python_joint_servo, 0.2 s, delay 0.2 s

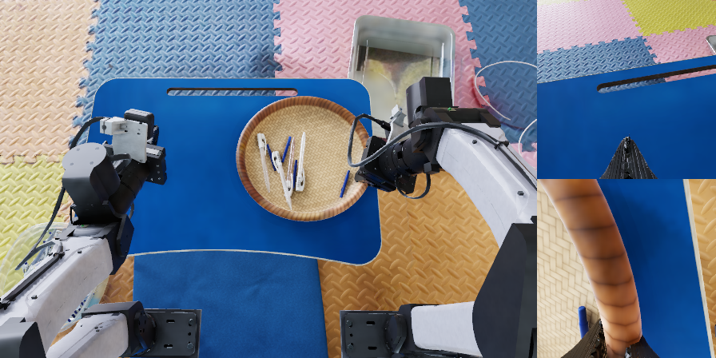R joints -1 93 55 -49 -22 18, 278 -170 48, 6 38 -92, -32 -87 -37, 11. L joints 5 73 16 31 14 9, 344 211 98, 89 -19 -42, -22 -97 -3, 0. Camera 56 -4 722, 31 1 -95, 1 -100 -1
right.servo_j([-0.010, 1.625, 0.962, -0.850, -0.387, 0.322])
right.gripper.move(0.011)
left.servo_j([0.083, 1.277, 0.286, 0.548, 0.249, 0.158])
left.gripper.move(0.000)

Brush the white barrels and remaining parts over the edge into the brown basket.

right.servo_j([-0.006, 1.651, 0.881, -0.677, -0.381, 0.324])
right.gripper.move(0.000)
